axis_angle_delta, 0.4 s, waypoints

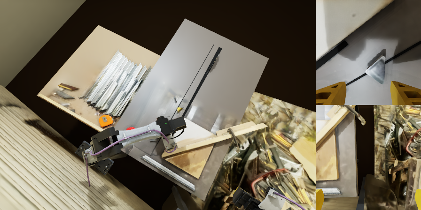R 273 -350 302, 44 0 -90, 3 -100 1, 93. L 329 63 39, 5 -3 -100, -83 56 -6, 43. Camera 225 40 1017, 21 14 -97, 55 -83 0

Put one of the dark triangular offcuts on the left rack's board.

right position: 0.0 0.0 0.0
left position: -0.6 0.2 -2.7; rotation: 0.47 0.87 0.16 4.2; gripper: 4.4
